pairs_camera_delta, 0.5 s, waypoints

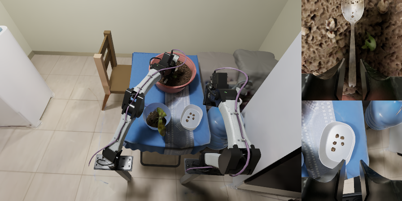R 311 11 901, 12 -3 99, 98 16 -12, 25. L 122 -171 1128, 38 -16 91, 85 46 -27, 27. Camera 988, 0 -52 -86

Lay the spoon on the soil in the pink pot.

R: position x=+0 y=+1 z=+0 rotation rx=+0.2 ry=-0.3 rz=-0.1 grip=+1 | L: position x=-67 y=+10 z=-97 rotation rx=-4.9 ry=-3.4 rz=-0.9 grip=+1
